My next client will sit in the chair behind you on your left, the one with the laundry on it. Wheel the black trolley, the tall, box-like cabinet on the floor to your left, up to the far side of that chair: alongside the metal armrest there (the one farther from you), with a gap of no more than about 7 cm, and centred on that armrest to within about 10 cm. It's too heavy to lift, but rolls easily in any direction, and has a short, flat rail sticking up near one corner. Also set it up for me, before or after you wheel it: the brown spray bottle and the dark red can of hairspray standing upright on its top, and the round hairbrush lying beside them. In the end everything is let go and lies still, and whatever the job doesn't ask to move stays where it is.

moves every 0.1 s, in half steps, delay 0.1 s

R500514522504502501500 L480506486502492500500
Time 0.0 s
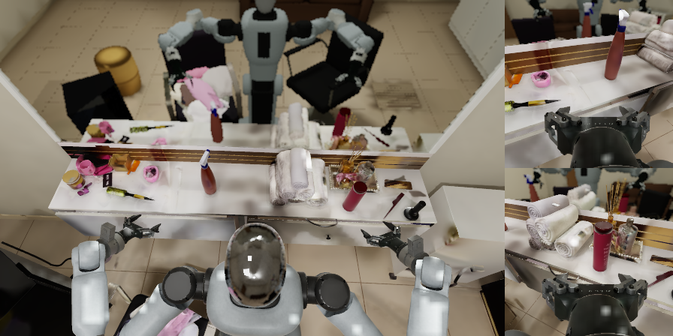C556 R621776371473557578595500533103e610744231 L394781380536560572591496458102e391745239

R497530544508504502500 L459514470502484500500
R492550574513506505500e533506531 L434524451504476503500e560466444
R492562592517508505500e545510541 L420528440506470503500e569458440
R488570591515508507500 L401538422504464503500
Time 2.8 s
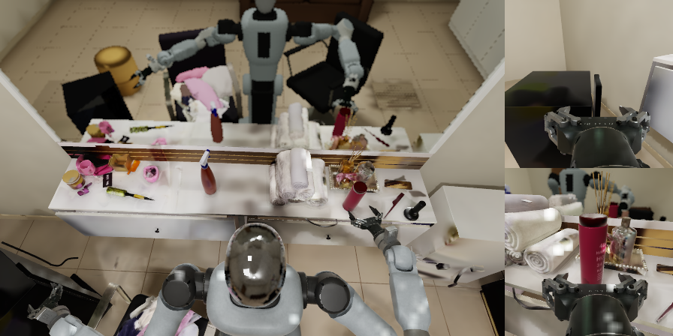C556 R620795400479539590597499523103e624751247 L271825315422538549553500585102e409775241

R495510526 L485506515500500500493
R488518551 L470512531498498500493
R482520560 L454516550500498500484
R485522558 L447522555500498500487
R489518545 L439528553500498500482
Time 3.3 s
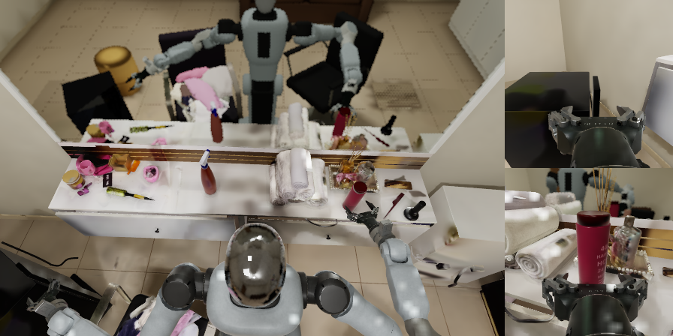C556 R618799411480539590597500522103e629751255 L263827324421538548552501585086e402776248

R490514533 L437530551500498498488
R495508515 L435534542498498498485
R497504506 L434536538498498500490
L444534526500498500490
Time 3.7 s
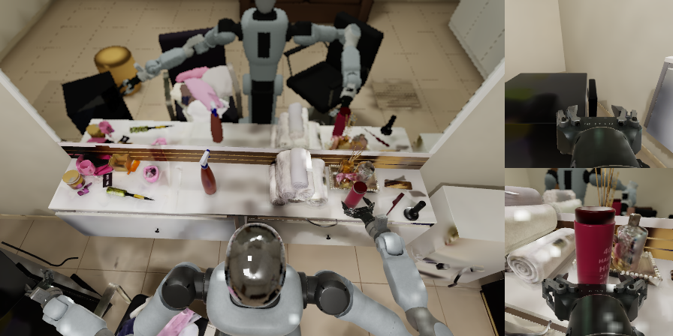C556 R617801415479539590597499523103e633750261 L250832335421538548552501585068e390778261

L454532518500498498494
L464526507498498498494
L470518508
R500500500500500500460 L483512503498498500460
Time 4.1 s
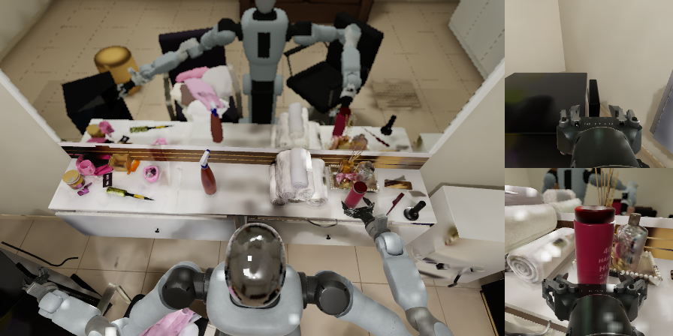C556 R616801415479539590597499523103e633750261 L242836339421538548552501585061e384777271

R500500500500500500460 L494506499500498500460
R500500500500500500460 L500502498500500500460
R500500500500500500460 L500500500500500500469
R500500500500500500460 L500502498500500500480
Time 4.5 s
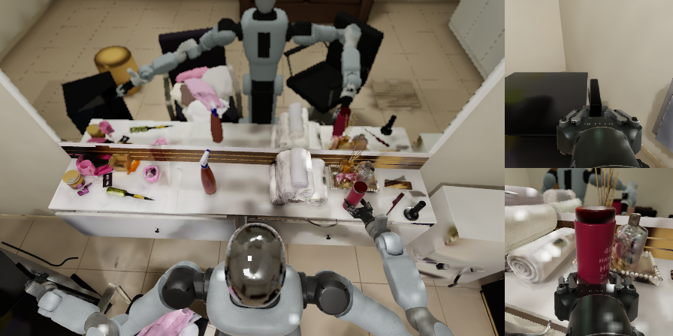C556 R616801416479539590597499523062e633750261 L241837339421538547552501586020e382777273

R500500500500498500460 L500502498500500500481
R500500500500498500460 L500502498500500500481
hold
R500474498 L513502496
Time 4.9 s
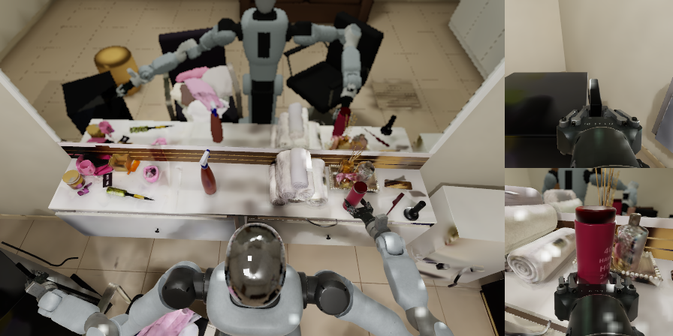C556 R617801416479539589597499523062e633750260 L241837339421538548552501586020e383778272

R500450498 L525502497500498500490
R498428502 L541502498500496498490
R495426503 L549500499500496498490
R495452503 L559500499500496498490
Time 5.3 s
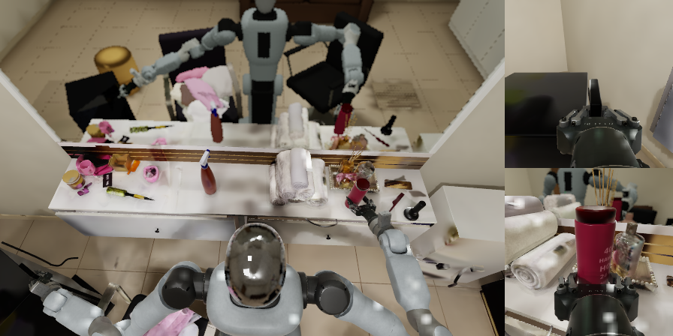C556 R617791415479541589597500523062e632750259 L248837338419538545549501587020e388780267

R496478501 L565500500500496500490
R496494499 L571500504500496500490
R496494499 L572500506500496498490
R496494501 L572500508500498498490
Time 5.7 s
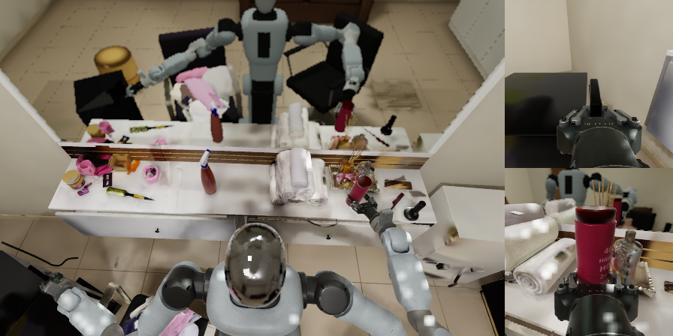C556 R617789415479540589597499523062e632750259 L260837337417538541545501589020e398784259

R498494502 L572500508500498498490
R498494500 L566500509500498500490
R500496500 L561500510500498500490
L549500510
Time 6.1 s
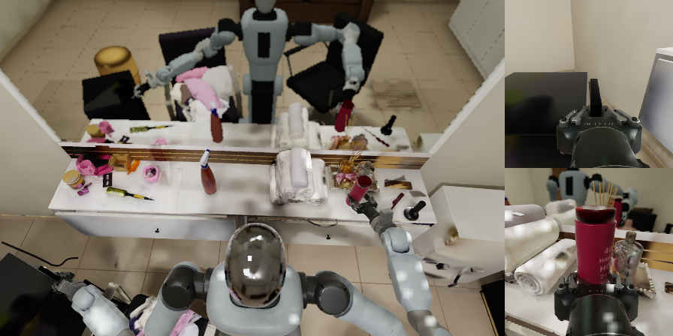C556 R617788415479540589597499523062e632750259 L272837336416538538542501591020e407787254

L543500508500500498490
L525500507
L513500509
L505500507
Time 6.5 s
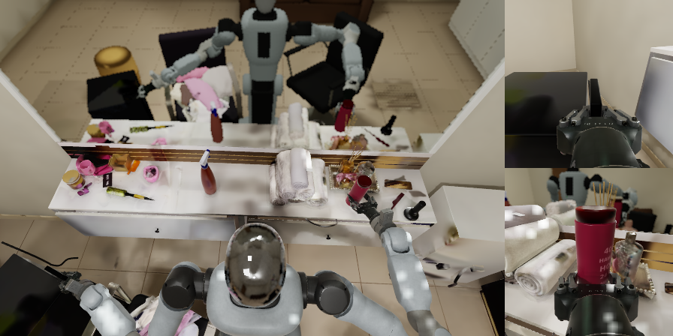C556 R617788415479539589597499524062e631750258 L277837336416538538541501591020e411788251

L503500507
L503500507
L503500507
L503500507
L503500505
L503500505
L503500505
R481498482500490500490 L515500505
R463496462500478500490 L530500504500498500490
R444492440500464500490 L544500504
R433488426500456500490 L551500502500494500490
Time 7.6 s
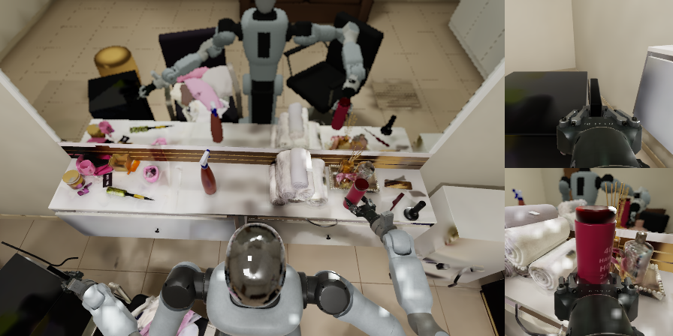C556 R610788410468540586593500535062e630750256 L281837337416539538541501591020e414788250

R423488416500450500490 L556500495500492500490
R412488408500444500490 L563500492500492502490
R396490419500446498490 L563500490500492502490e538494473
R386492435500450498490 L563500490500492502490e532486472
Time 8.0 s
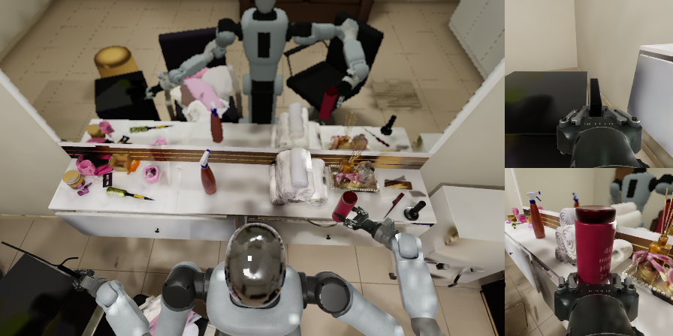C556 R590786390435540565571500571062e630746255 L294837338414539534538500593020e423790247

R364492455500454500490 L559500489500492500490
R359496471498462500490 L557500491500492500490
R352498485500468500490 L547500491500494500490e512482478
R352496498500472500490 L538500491e497474475
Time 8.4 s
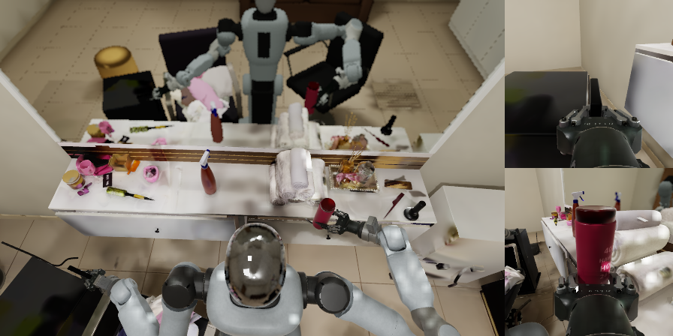C556 R563784385420540545549499587062e636741265 L305837337413539531534500594020e428788243

R349498499500474500490 L528500493500496502490
R350498497500474500490 L522500494
R350502497498476500490 L520500494e485476485
R353502500498478500490 L518500491500496500490e473468481
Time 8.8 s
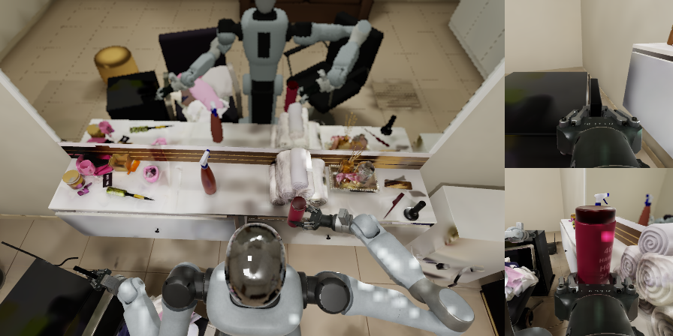C556 R538784386415539534537499593062e642732285 L310837337413538530533500594020e428785241

R353504500498482498490 L510500492
R355508500498486498490 L503500493
R353504502500488500490 L498500491e471478492
R355504504500490500490 L496500491e463470489
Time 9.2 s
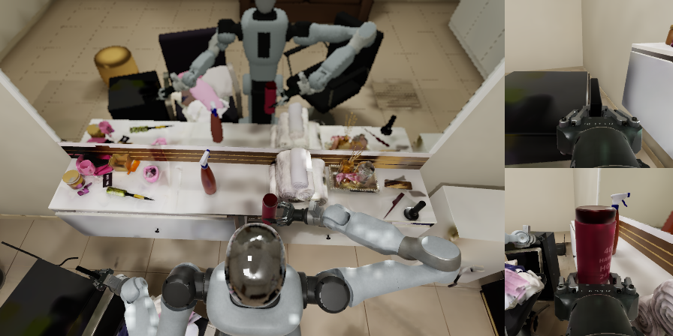C556 R509784389412539526528499596062e640717320 L312837337413539530533500595020e425781238

R356502509500494498490 L498500491
R357500513500498498490 L498500491
R356500517500502500490 L495500493e474480495
R356500519500506500490 L495500493e465472493
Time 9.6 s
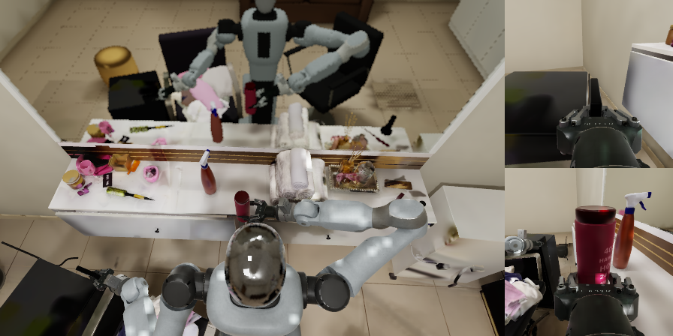C556 R478784393412540526528500596062e621714354 L312837337413538530532500595020e421778237

R358500519500506500490 L497500493
R360498518502506500490 L497500493
R378498519502506500490 L497500493
R391496515502504500490 L497500495e472476497
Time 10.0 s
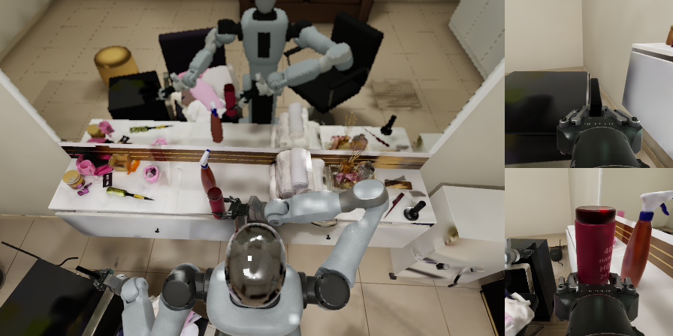C556 R451785397413540530533500594062e601718373 L312837337413538530532500595020e417775237

R421498517 L497500495e470476496
R440498513500504500490 L499500496
R471498511
R487496504
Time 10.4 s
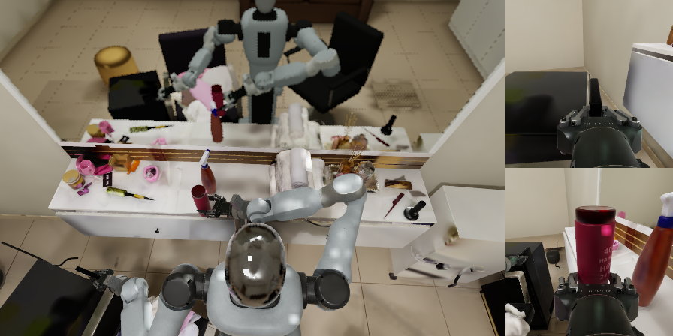C556 R439785399414540532535500594062e588721379 L312837337412538529532500595020e415773236

R499498504
hold
hold
hold
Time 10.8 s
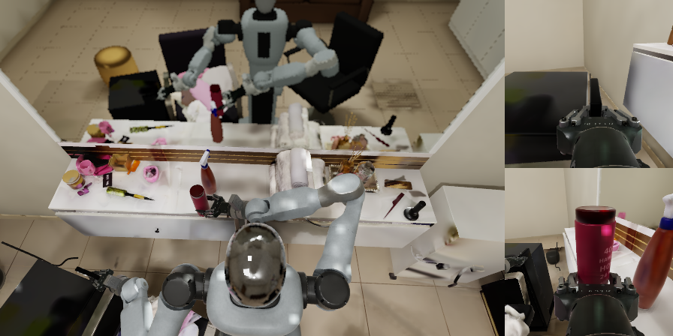C556 R439784399414540532535500594062e587721380 L312837336412538529532501595020e415773236

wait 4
L500500502500500500540
L500500502500500500540
L501500504500500500535
L502498509500502500515
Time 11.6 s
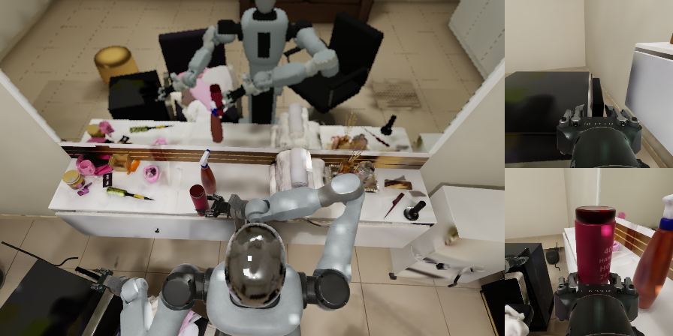C556 R439784399414540533536500593062e587721380 L312837335412538528530501595057e414773236

L502498509
L503498507
L501500504
hold
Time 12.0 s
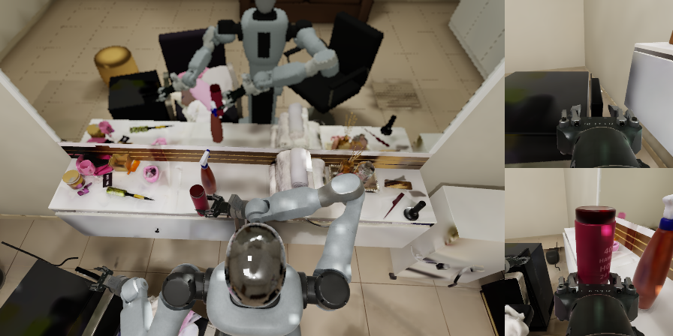C556 R439784399414540533536500593062e587721380 L312837336412538528531501595059e414772236

L506474501500502498500
L513450496
L518416500499504496500
L526402505498504491500e492438468
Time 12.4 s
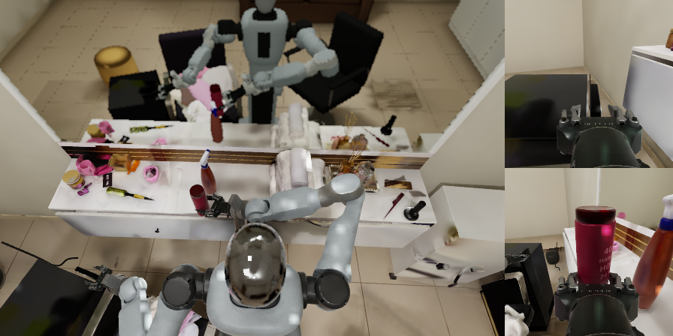C556 R439784399414540533536500593062e587721380 L314829336414542529533501595059e413768234

L525396538499506494505
L529408569499508494505
L531426602498506491509
L529436624498506491507
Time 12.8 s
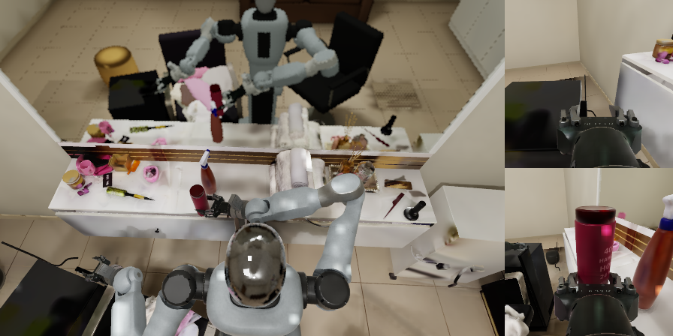C556 R439784399414540533536500593062e587721380 L319813346418548530535502594065e406764237

L532440639500508492510
L529446632498504489507
L535452635497502485508
L536456631495500483505
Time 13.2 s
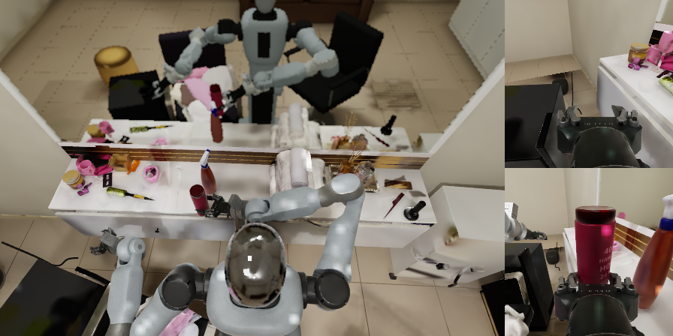C556 R439784399414540533536500593062e587721380 L326803370422555531538501592075e389769255

L538462630494496480505
L538466628492492478500
L541470626490490476500e371250671
L541474622486488477500e428280682
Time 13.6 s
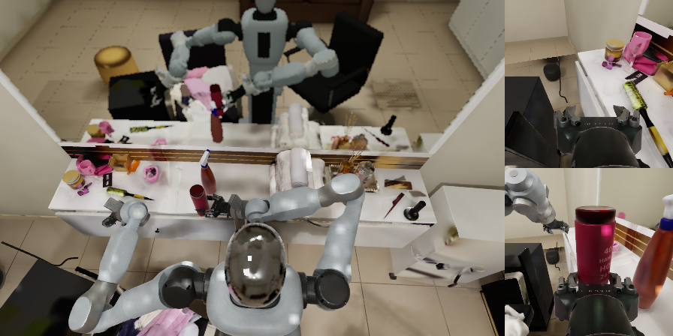C556 R439784399414540533536500593062e587721380 L337796400434571526535499594080e367751291

L535480613488486477500
L526488599490484476500
L503508578491486482500
L484526562494488489500
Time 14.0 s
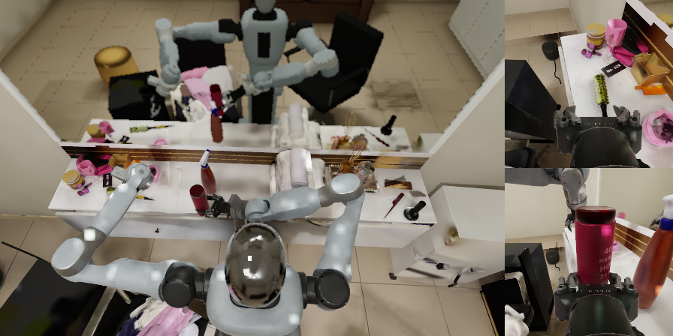C556 R439784399414540533536500593062e587721380 L346793422446582516529500596080e362721319

L470542531495490493500
L466540518498494498500
L477526502
L491510496
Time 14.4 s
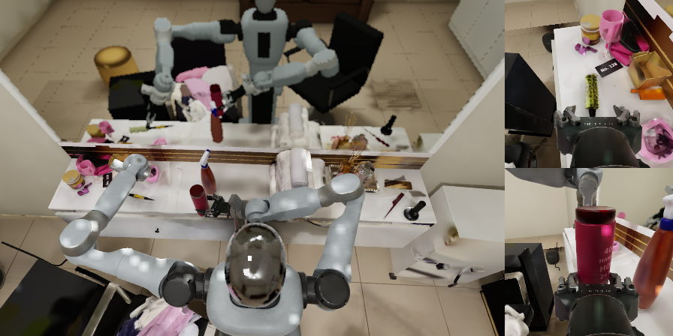C556 R439784399414540533536500593062e587721380 L341801427448584513525501597080e364716328

hold
hold
L492524498
L484546499500496500500
L478552498
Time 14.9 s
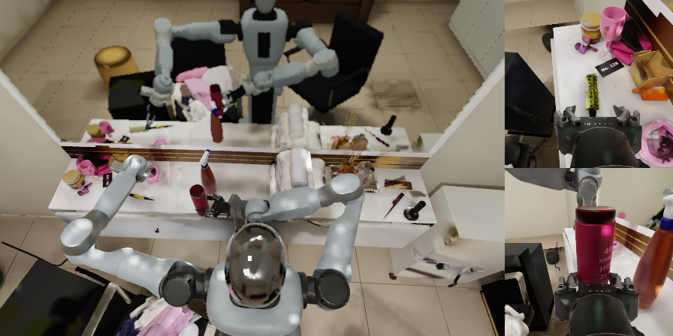C556 R439784399414540533536500593062e587721380 L340805427448584512524501597080e365716329

L475542501
L477530502
L482524500
L490512500500498500460
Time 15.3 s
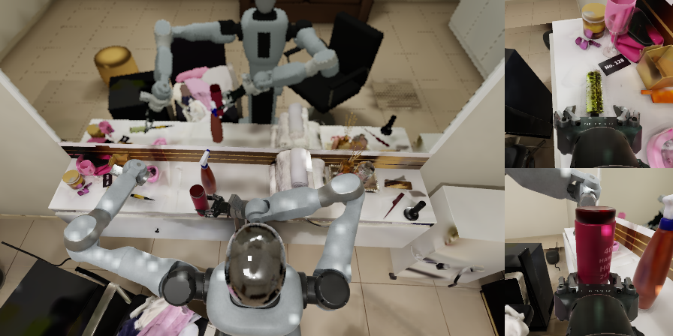C556 R439784399414540533536500593062e587721380 L336812428448584512523501597080e365717331

L496506499500500500460e498512498
L498502500500500500460e498512498
L498502498500500500460
L500500498500500500460
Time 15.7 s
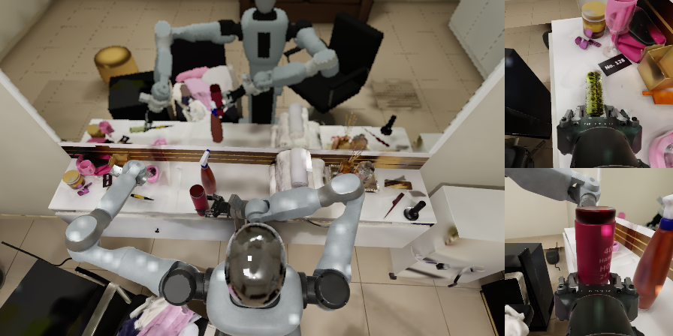C556 R439784399414540533536500593062e587721380 L336812428448584512523501597042e365718332

L498500498500500500460
L500500498500500500460
L500470498
L500440500
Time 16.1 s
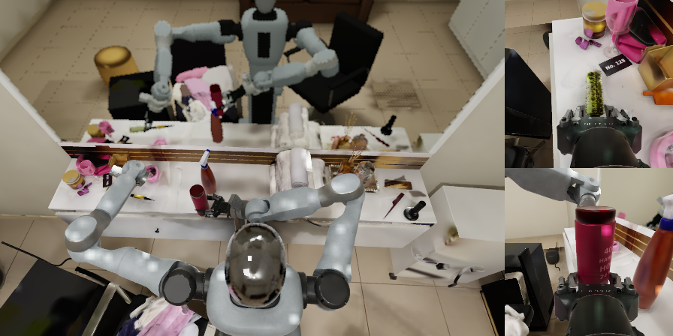C556 R439784399414540533536500593062e587721380 L336812427447584511523501597042e365718331

L502422509
L503424507
L502454502
L501482504
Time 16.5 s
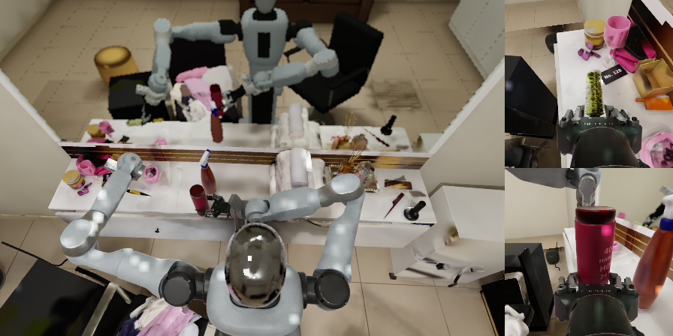C556 R439784399414540533536500593062e587721380 L336799427448584511523501597042e364717328

hold
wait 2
L488502479
L474504456500502502490
L457506426502502502490
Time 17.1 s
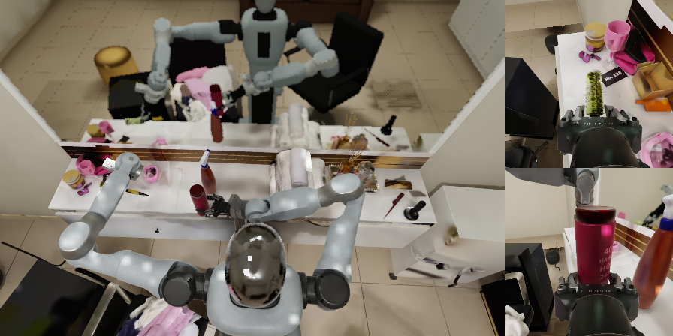C556 R439784399414540533536500593062e587721380 L334798425447584512523501597042e363719324

L454508414502506502490
L447510396502506502490
L442508389503506505490
L437510386504506503490
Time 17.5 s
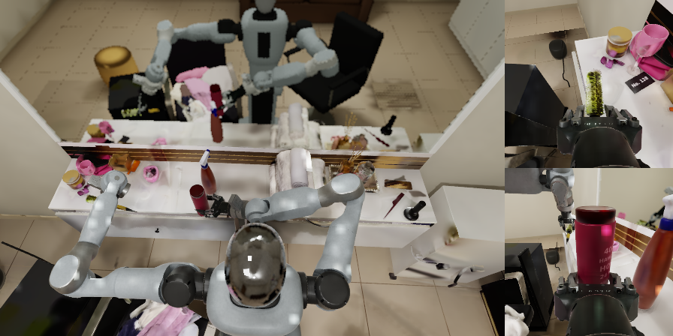C556 R439784399414540533536500593062e587721380 L320800402444582514527502596042e361735299

L436512388504506503490
L430512391e532536388
L428516386502502500490e530506396
L421514385500502502490
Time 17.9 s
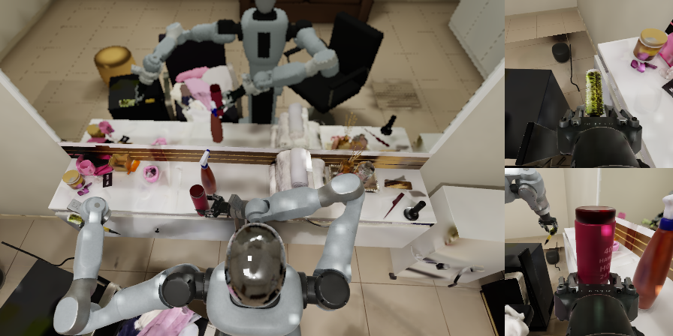C556 R439784399414540533536500593062e587721380 L306803379444581517530501595042e367747276

L419522384
L414526386500500500490e529474426
L413528383e523454433
L407528380
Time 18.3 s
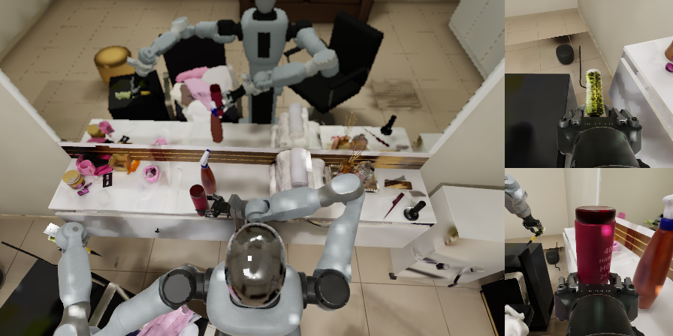C556 R439784399414540533536500593062e587721380 L290808357444581519533500594042e373745261

L407532382498498498490
L410544389499498496490e503454482
L410554387497496495490e493442495
L419578401494496497490
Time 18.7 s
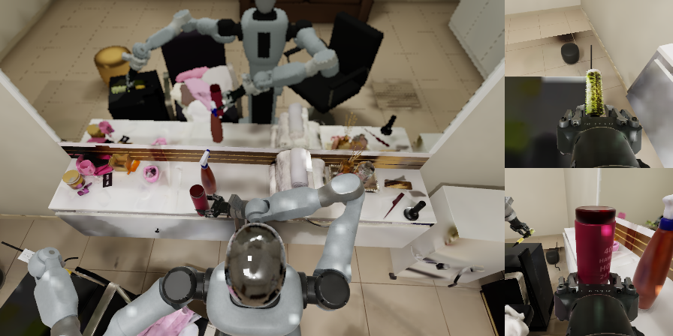C556 R439784399414540533536500593062e587721380 L273817336446582519534500594042e374739256

L432596420496496497490
L455598448497496495490e474484542
L468588465496496497490e470480549
L481562480
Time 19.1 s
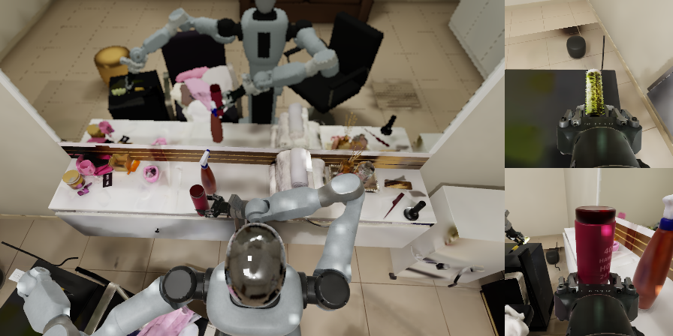C556 R439784399414540533536500593062e587721380 L264835327448584518533500595042e371736261

L489544482498498500490
L493526495
L494518501e487484526
L494512501e487476524
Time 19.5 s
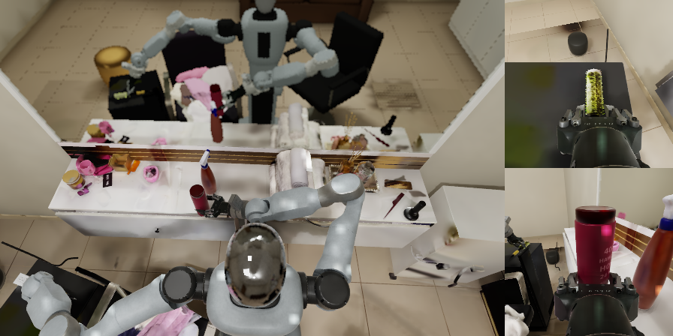C556 R439784399414540533536500593062e587721380 L263842325449584517532500595042e369736265

L495508495
L497502495
L499502496
hold
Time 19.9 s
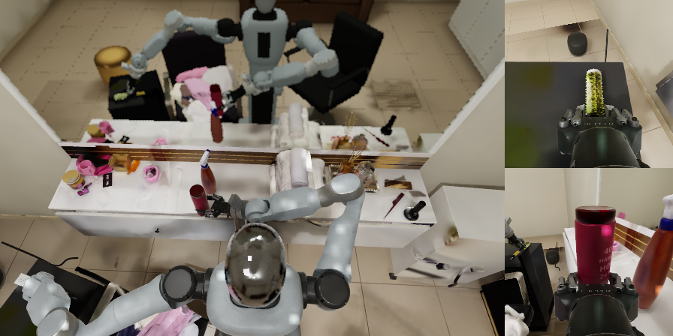C556 R439784399414540533536500593062e587721380 L262843325448584517532501595042e367733268

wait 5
L498502498498500498531
L498502498498500498531
L500500498500500500527
L500498502500500500510
hold
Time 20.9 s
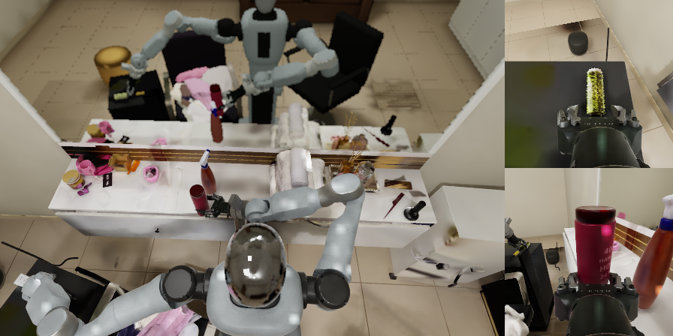C556 R439784399414540533536500593062e587721380 L262844324449584516532501595071e367733268

hold
hold
hold
L513476496502502502500
L528454491501504504500
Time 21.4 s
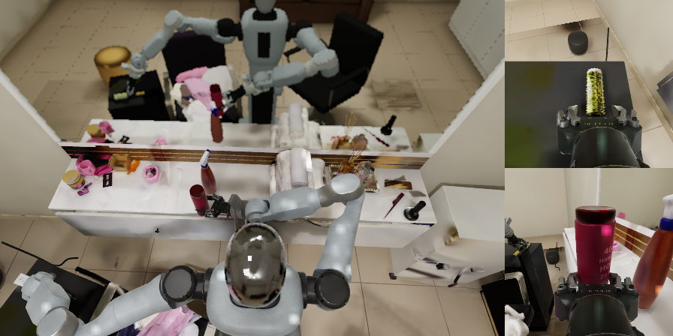C556 R439784399414540533536500593062e587721380 L262842324449584516532501595072e369731265

L549428487503508507509
L564410496505512507509
L583398512509522508512
L599394534510532510507e581482400
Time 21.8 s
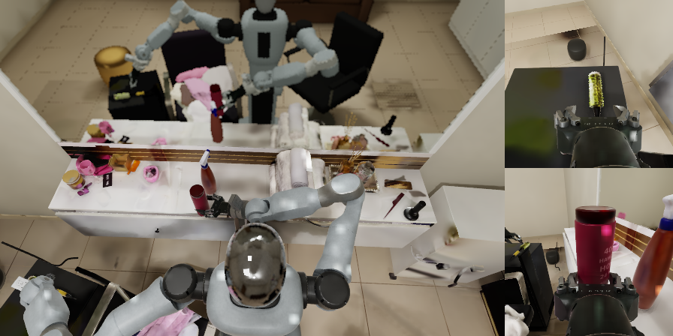C556 R439784399414540533536500593062e587721380 L273824321445581523539501592082e378725250

L609404558512542511508e580500412
L613412581517548509505
L613418587517550509506
L609420578514550511500e555500456
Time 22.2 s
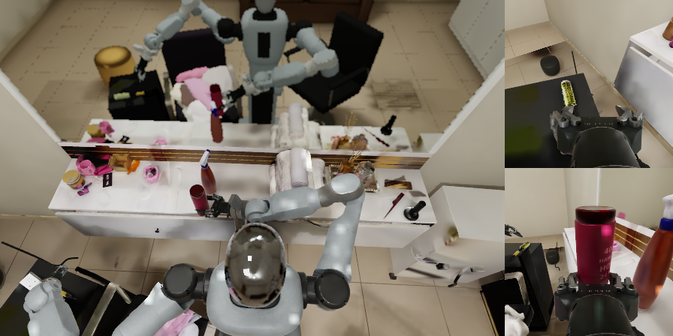C556 R439784399414540533536500593062e587721380 L294806333450573547566497575090e391722236

L611422579514550511505e550514461
L609422580516550511500
L611422579516552511505
L613426571515552509500e523520484
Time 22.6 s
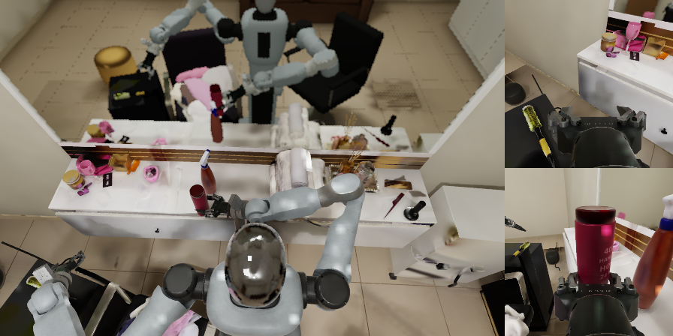C556 R439784399414540533536500593062e587721380 L316790349467564569589497546095e399722230

L616430565513552507505e517536487
L618432566515550505500
L621436560513552505500
L628442555511554504500e486530508
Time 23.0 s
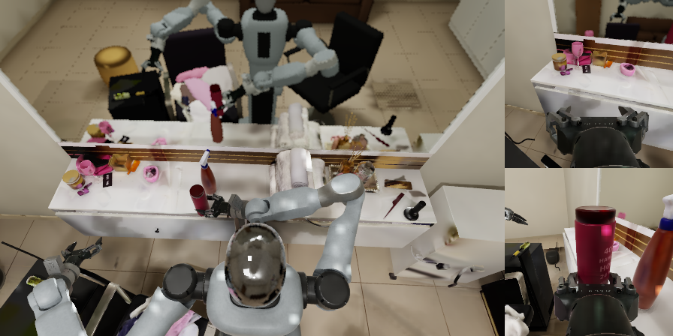C556 R439784399414540533536500593062e587721380 L337778360490557582599497514100e401724229

L630448554509554504500e477546514
L634448555510554500500
L636452547508554500500
L637460541506554499500e454528538
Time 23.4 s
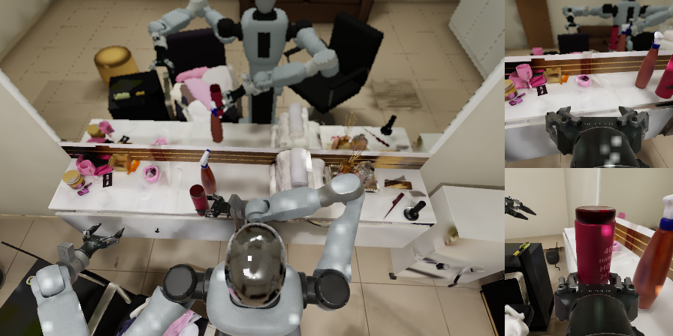C556 R439784399414540533536500593062e587721380 L367766371526550583596498471100e394729233

L639462539506556499500e446540547
L641458542509556498500
L639462539506554499500
L641462538507554497500
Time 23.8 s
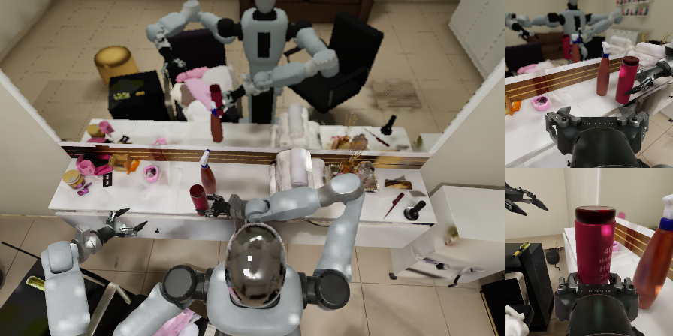C556 R439784399414540533536500593062e587721380 L395759378556547568577499437100e383733245

L643472540507550497500e434512587
L640484544504544499500e437514596
L638508547502534498500
L632524552502524498500
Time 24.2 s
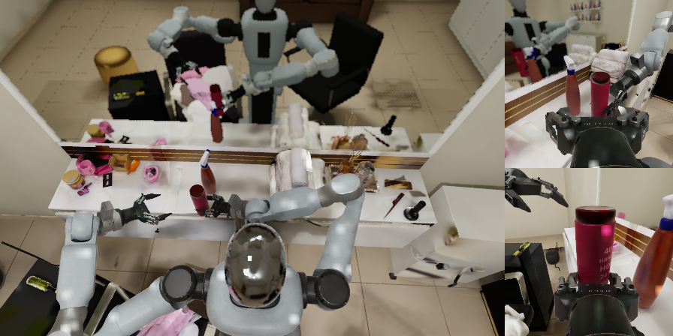C556 R439784399414540533536500593062e587721380 L420755387574544551557500418100e371733260

L612536544502514500500
L594536539500508500500
L568530527
L551524518
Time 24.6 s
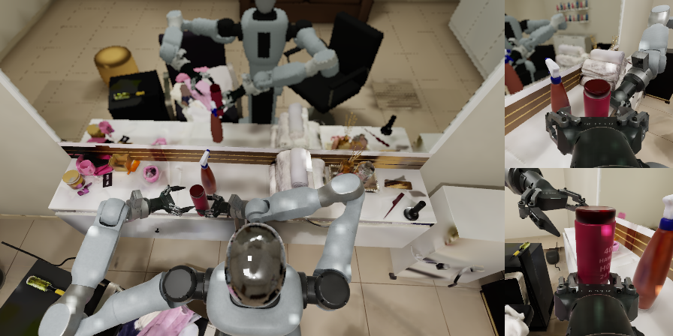C556 R439784399414540533536500593062e587721380 L440761396578543546550501414100e365732274

L536518513
L535516511
L522510504500500500460
L511504498500500500460
